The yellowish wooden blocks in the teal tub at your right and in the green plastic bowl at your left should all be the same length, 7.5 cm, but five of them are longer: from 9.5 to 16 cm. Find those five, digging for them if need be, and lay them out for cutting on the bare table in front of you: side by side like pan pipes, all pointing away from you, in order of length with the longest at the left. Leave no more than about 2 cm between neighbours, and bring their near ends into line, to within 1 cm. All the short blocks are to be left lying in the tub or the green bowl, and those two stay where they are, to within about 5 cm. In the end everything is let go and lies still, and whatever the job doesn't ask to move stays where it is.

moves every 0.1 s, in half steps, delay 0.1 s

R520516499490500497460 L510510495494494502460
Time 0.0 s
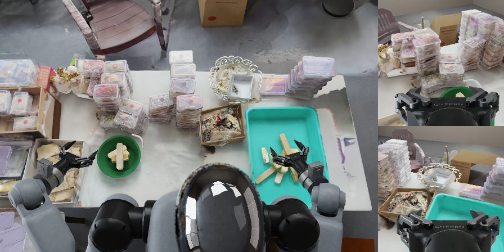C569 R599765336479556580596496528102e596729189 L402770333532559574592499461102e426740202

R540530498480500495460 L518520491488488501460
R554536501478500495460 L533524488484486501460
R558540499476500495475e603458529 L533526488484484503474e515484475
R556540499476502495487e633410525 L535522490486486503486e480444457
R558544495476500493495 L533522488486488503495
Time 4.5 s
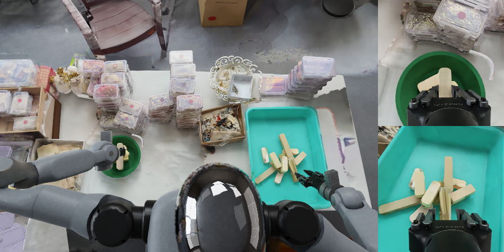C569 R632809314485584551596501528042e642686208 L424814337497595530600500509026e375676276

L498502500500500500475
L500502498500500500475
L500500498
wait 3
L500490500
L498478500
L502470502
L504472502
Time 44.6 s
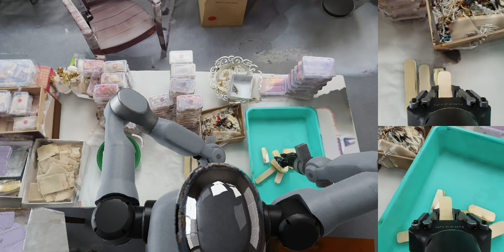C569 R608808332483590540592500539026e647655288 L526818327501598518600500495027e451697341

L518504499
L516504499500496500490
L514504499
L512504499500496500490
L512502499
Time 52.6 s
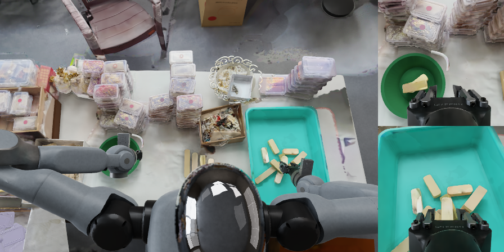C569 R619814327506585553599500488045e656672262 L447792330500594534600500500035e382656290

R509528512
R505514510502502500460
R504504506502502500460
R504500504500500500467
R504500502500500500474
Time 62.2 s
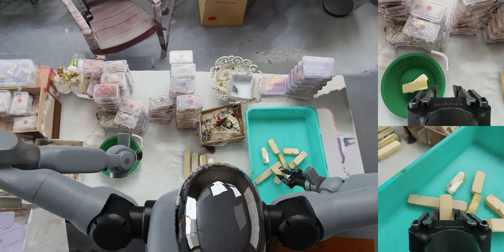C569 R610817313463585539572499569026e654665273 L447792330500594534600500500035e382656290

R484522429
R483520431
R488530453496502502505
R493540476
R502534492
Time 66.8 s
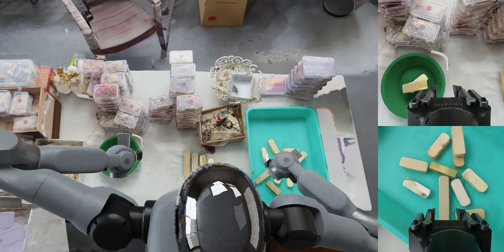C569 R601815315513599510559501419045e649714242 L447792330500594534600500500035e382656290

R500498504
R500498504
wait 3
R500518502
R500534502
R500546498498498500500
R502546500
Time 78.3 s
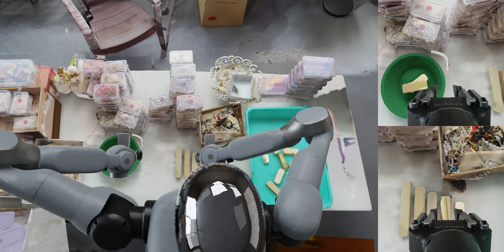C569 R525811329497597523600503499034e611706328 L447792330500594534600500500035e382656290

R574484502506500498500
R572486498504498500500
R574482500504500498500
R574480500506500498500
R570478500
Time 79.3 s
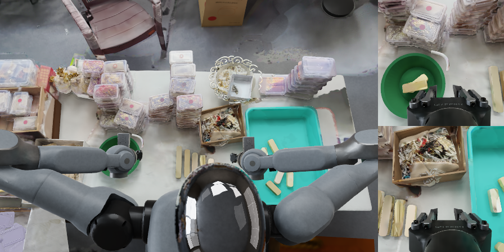C569 R561801329499595532600501501034e643689302 L447792330500594534600500500035e382656290

R560468503
R540478502
R530482502500500498500
R530482500
R530482502e517494443
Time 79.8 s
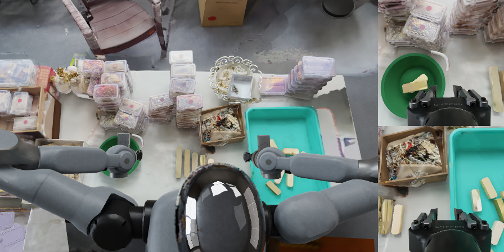C569 R573796329499595531600500502034e652683284 L447792330500594534600500500035e382656290

R524486501
R518488503
R514490501
R512490503
R510490503
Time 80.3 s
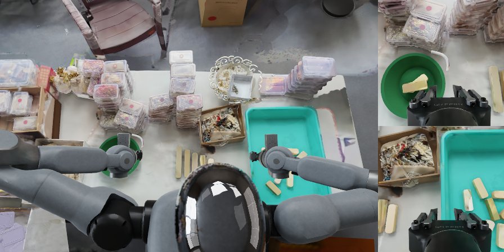C569 R579793329500595531600500501034e655682274 L447792330500594534600500500035e382656290

R510492505
R510492505
R510492505500500500500
R506494504
R500496504
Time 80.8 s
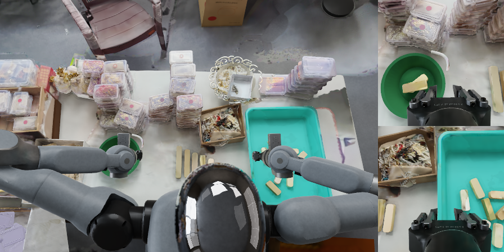C569 R581792329500595531600500502034e656681270 L447792330500594534600500500035e382656290

hold
hold
hold
hold
hold
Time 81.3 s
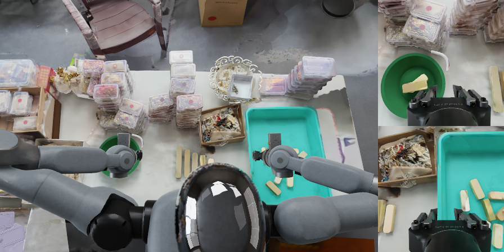C569 R581792329500595531600500502034e656681270 L447792330500594534600500500035e382656290

hold
hold
hold
hold
hold
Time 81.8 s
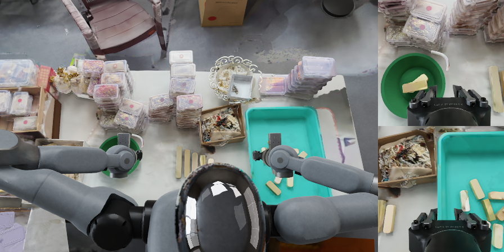C569 R581792330500595531600500502034e656681270 L447792330500594534600500500035e382656290

hold
hold
hold
hold
hold
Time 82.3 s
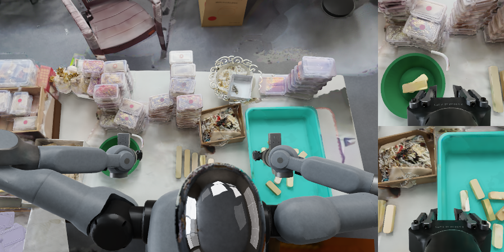C569 R581792330500595531600500502034e656681270 L447792330500594534600500500035e382656290

done
